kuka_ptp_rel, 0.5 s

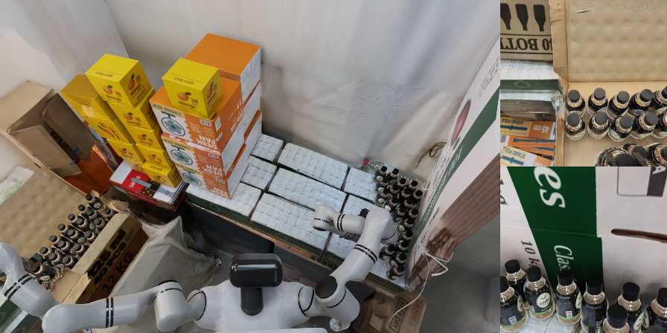R joints 60 58 -161 -105 69 110 162, 223 -513 116, -14 -82 -56, -99 17 0, 62. L joints 30 -23 56 44 81 92 -187, 133 717 295, 22 34 -92, 87 -50 3, 25. Camera -141 -12 1303, 54 1 -84, -3 -100 -2

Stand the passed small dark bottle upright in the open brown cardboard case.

R: PTP_REL {A1 -6.62, A2 1.78, A3 1.08, A4 2.84, A5 -7.08, A6 -2.07, A7 -2.45}
R: GRIP(62.8)
L: PTP_REL {A1 -1.03, A2 -9.62, A3 4.87, A4 10.63, A5 4.15, A6 -9.35, A7 -5.14}
L: GRIP(0.0)
